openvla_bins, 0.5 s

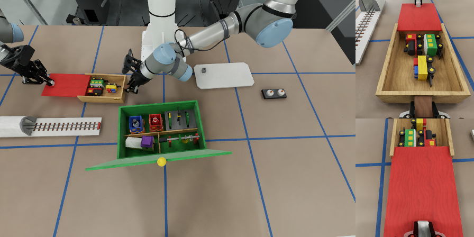R -622 -177 757, 30 40 87, -1 91 -41, 18. L -251 -154 795, -68 29 67, 2 -91 41, 27. Camera 707, 5 -42 -91

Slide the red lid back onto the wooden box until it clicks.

149 129 129 128 128 128 1 128 128 128 128 128 128 0
